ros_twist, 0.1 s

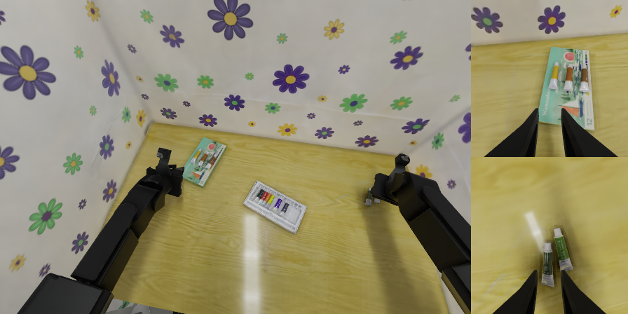R 459 -430 50, 29 -13 -95, -40 -91 0, 25. L 520 203 93, 79 -23 -58, -29 -96 -1, 25. Base. Camera 214 28 678, 51 -1 -86, 0 -100 1

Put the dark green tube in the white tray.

right_twist: {linear: {x: -0.012, y: 0.019, z: -0.050}, angular: {x: 0.04, y: 0.07, z: -0.03}}
right_gripper: {position: 0.027}
left_twist: {linear: {x: 0.000, y: 0.000, z: 0.000}, angular: {x: 0.00, y: 0.00, z: 0.00}}
left_gripper: {position: 0.025}
cmd_vel: {linear: {x: 0.000, y: 0.000}, angular: {z: 0.00}}
